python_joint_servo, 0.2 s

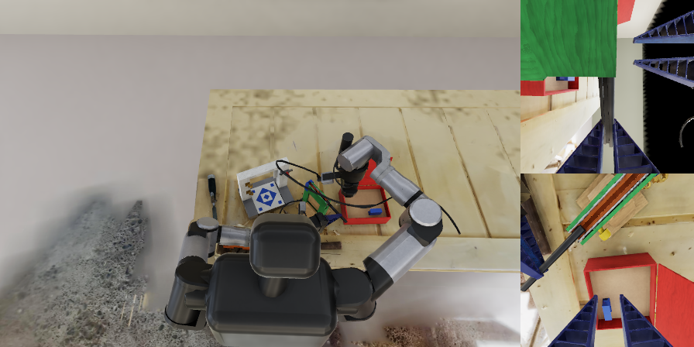R joints -92 -74 71 -90 -97 92 -138, 417 -297 208, 0 -1 -100, 100 -4 0, 26. L joints -58 18 -82 -93 -56 28 -107, 332 -273 169, 45 -89 -4, 1 -4 100, 12. Camera -134 11 1269, 51 3 -86, 2 -100 -2
right.servo_j([-1.600, -1.299, 1.246, -1.573, -1.701, 1.597, -2.416])
right.gripper.move(0.026)
left.servo_j([-1.012, 0.322, -1.431, -1.630, -0.985, 0.481, -1.875])
left.gripper.move(0.012)

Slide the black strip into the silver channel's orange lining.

right.servo_j([-1.583, -1.310, 1.256, -1.576, -1.683, 1.585, -2.438])
right.gripper.move(0.027)
left.servo_j([-1.011, 0.336, -1.421, -1.627, -0.999, 0.463, -1.894])
left.gripper.move(0.000)
